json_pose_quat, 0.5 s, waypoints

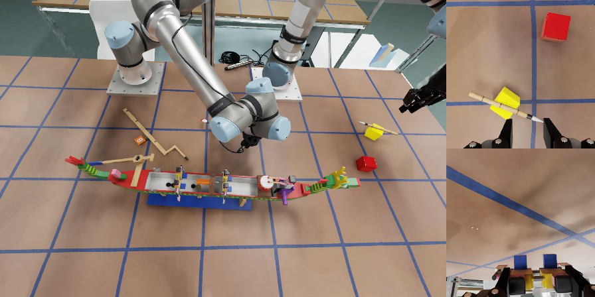R 297 61 58, -57 -56 -60, 70 -71 -1, 57. L 356 748 220, 0 0 -100, 1 -100 0, 33. Camera 816 17 706, -50 7 -86, 2 100 6
{"right": {"position": [0.297, 0.061, 0.058], "rotation": [0.167, 0.827, 0.340, -0.416], "gripper": 0.057}, "left": {"position": [0.356, 0.748, 0.220], "rotation": [0.000, 1.000, 0.003, 0.001], "gripper": 0.033}}

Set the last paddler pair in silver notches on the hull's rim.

{"right": {"position": [0.444, 0.006, 0.171], "rotation": [-0.063, 0.835, 0.478, -0.264], "gripper": 0.016}, "left": {"position": [0.356, 0.748, 0.219]}}
